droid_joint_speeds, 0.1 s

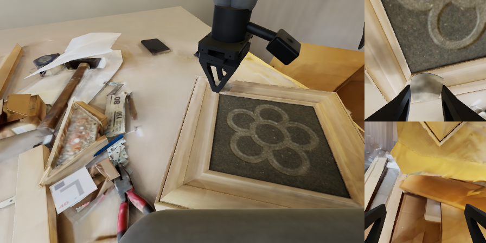R joints -121 61 -108 -67 27 -44 -87, 409 -355 139, 0 0 -100, 82 57 0, 90. L joints -127 33 -91 -106 42 25 -72, 372 -18 94, -2 1 -100, -87 49 2, 35. Torso joints 487. Base. Camera 65 60 303, 69 0 -72, -1 -100 0

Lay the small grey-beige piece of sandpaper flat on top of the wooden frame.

[0.00, 0.00, 0.00, 0.00, 0.00, 0.00, 0.00, 0.01, -0.16, -0.13, 0.13, -0.23, 0.28, 0.27, 0.13, 0.64, 0.000, 0.000, 0.000, 0.00]
